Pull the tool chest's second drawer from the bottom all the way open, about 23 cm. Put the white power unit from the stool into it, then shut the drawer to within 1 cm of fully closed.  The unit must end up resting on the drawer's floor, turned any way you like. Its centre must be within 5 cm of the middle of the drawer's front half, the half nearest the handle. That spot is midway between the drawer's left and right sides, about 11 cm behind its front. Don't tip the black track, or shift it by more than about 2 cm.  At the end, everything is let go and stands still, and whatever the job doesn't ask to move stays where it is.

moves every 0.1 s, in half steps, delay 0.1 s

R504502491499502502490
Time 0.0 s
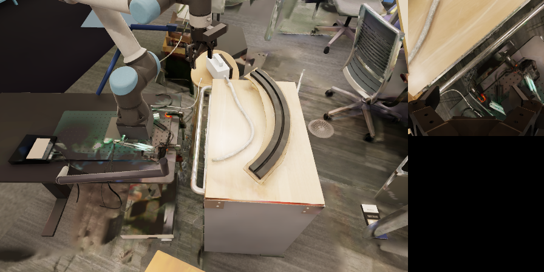C551 R504652462502600499431500428085

R510502481499506504490
R521506452497512511480
R531510426496518516480
R545518392494526524474
R555524365493532529480
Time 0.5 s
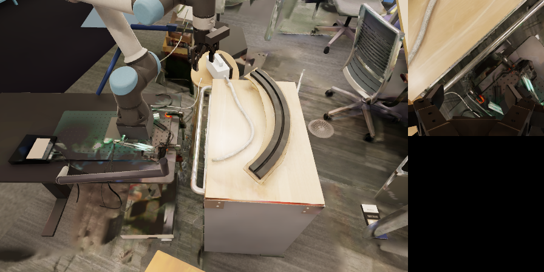C551 R506652457498600498428497431073

R562530343491536531474
R567534329492538533479
R568540318491540531474
R569546312491540531479
R568552308491538529474
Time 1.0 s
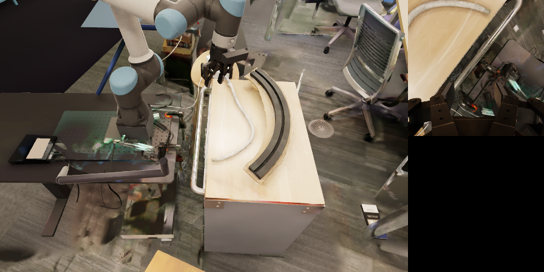C551 R516656434482598495418483445047

R567556304491538529480
R566562300490538525475
R563566297489538523480
R560574294489538521485
R560578292488536519490
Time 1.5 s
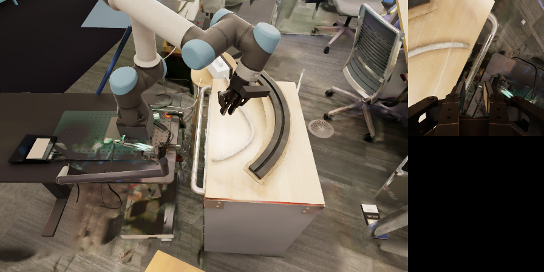C551 R526664405468595495412468464022

R557586290488536517495
R555590289487536515500
R551600290487536514500
R548606293486534512500
R544620302488534511500
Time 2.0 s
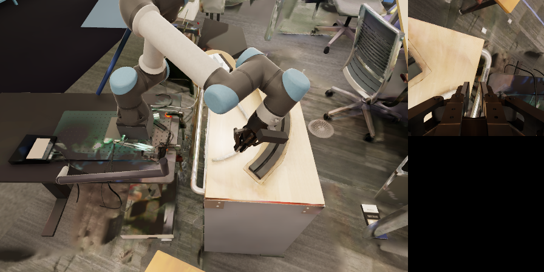C551 R536676373459591496410459483014

R540632313488532511500
R537650334492530510500
R532664356497528511500
R527662384500524508500
R523656408502522508500
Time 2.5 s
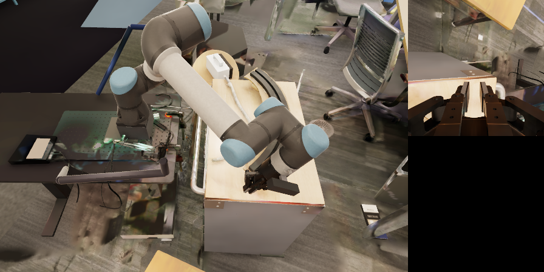C551 R542693348455589498411455499015

R515628435504516507500
R509602454503512505500
R505568472503508503500
R502544483502506501500
R500526492
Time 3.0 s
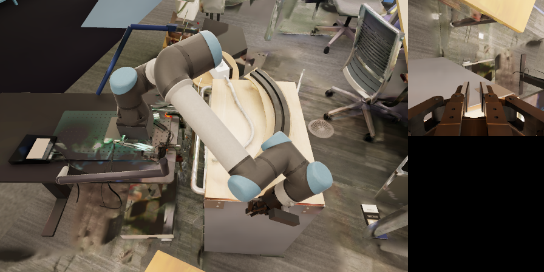C551 R545712337452588503413452506015

R497516497
R498510499
R496508501
R498506500
R498504500
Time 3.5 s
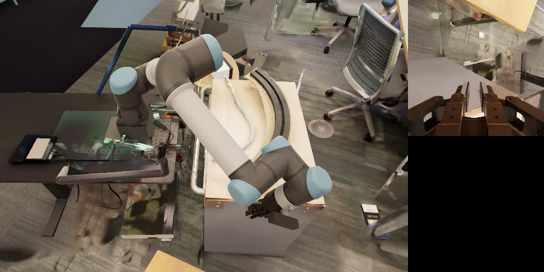C551 R545715336452588504413452508015

hold
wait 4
R501510496499500502500
R504522491
R507560478499506504500
R510592467501510504500
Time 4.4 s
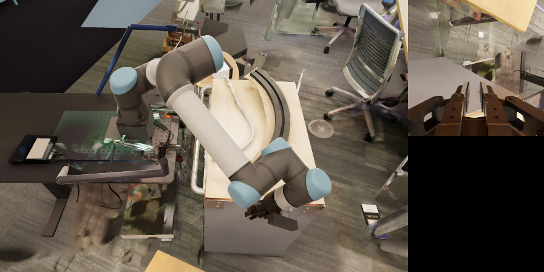C551 R545717335451587504413451508015

R513636453501514504500
R513672443501518504500
R512700439499520504500
R509716438499522504500
R506730441497522503500
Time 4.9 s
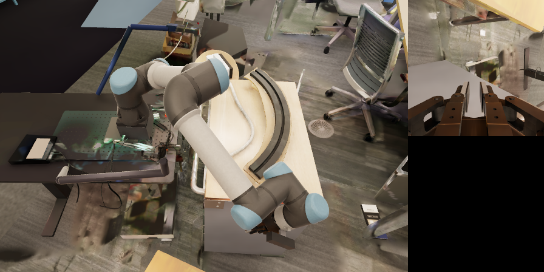C551 R547737328450586508415449514015

R501736446495522503500
R492742461493518506500
R483746473491516506500
R467742490492514510500
R453736501492512510500
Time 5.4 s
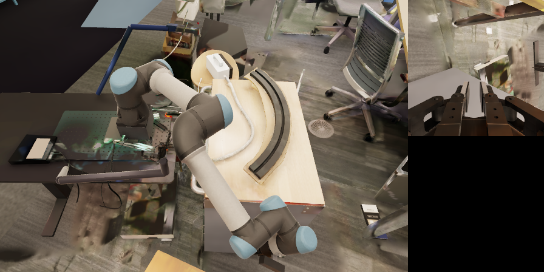C551 R547773321448585511418447524015

R430718515499516511500
R410700526505518511500
R392676539513522509500
R382656550517524510500
R381636560519522512500
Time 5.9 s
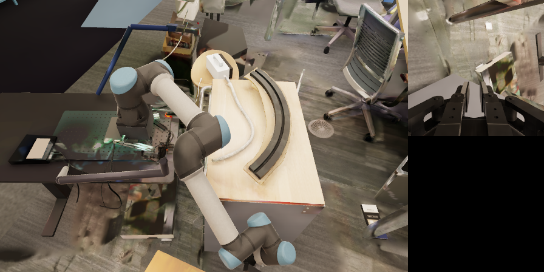C551 R536805323445582516424443531015

R383624570520518514500
R390614579518514514500
R397608583516510515500
R400604587516508515500
R400600588516506515500
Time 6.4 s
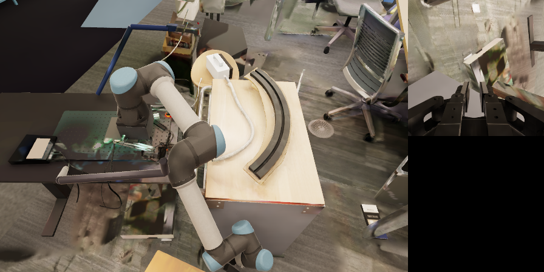C551 R519823333442576529431435531015

R394600588516508515500
R389600585516510515500
R382600581515516513500
R375602578515522509500
R369600578514530507500
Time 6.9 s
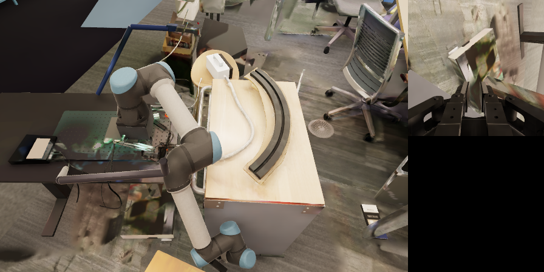C551 R503838346438569538437428529015

R363600581513538503500
R369594596516548498500
R377588611519556495500
R398574638526572489500
R420564660531586484500
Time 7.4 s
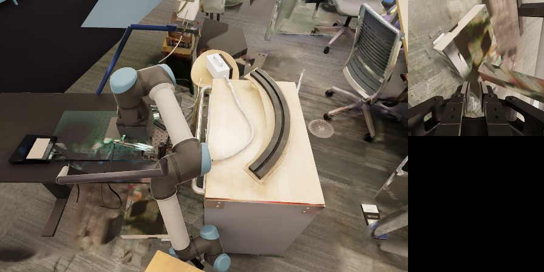C551 R484852358448565555445425536015

R452544673536598481500
R479526674542608479500
R510504675551612483500
R532486671559614488500
R547470657568612493500
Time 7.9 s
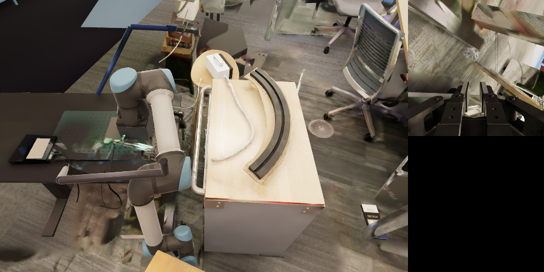C551 R476859381484556581457422545015

R556460643575608496500
R562452625582602500500
R562446610587598501500
R559448590583586504500
R553452573578574506500
